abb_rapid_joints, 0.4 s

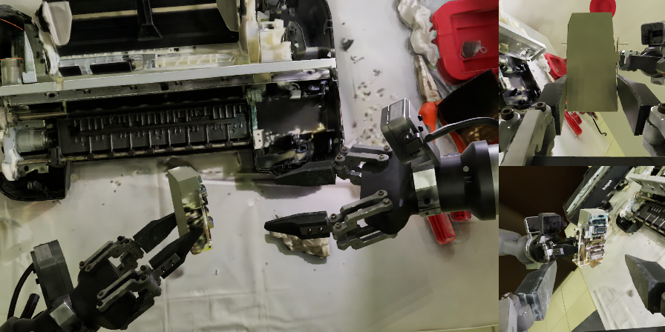R joints -48 44 -8 84 48 -30 -63, 348 -44 238, -8 94 -32, 71 -17 -68, 65. L joints 70 -45 22 -88 -81 -23 37, 326 49 198, 65 -76 -1, -46 -41 79, 42. Camera 298 0 869, 13 -2 -99, 0 -100 2
T_ROB_R: MoveAbsJ [-47.6,44.3,-7.8,84.2,48.0,-29.7,-62.7], vmax, fine, tool0;
T_ROB_R: g_MoveTo 65.4;
T_ROB_L: MoveAbsJ [69.7,-44.6,21.9,-87.6,-81.2,-23.2,37.4], vmax, fine, tool0;
T_ROB_L: g_MoveTo 42.3;

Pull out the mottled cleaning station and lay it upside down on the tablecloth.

T_ROB_R: MoveAbsJ [-45.1,40.1,-12.4,89.2,41.2,-30.1,-57.0], vmax, fine, tool0;
T_ROB_R: g_MoveTo 66.6;
T_ROB_L: MoveAbsJ [70.0,-38.1,21.8,-97.8,-71.3,-15.7,16.2], vmax, fine, tool0;
T_ROB_L: g_MoveTo 0.0;
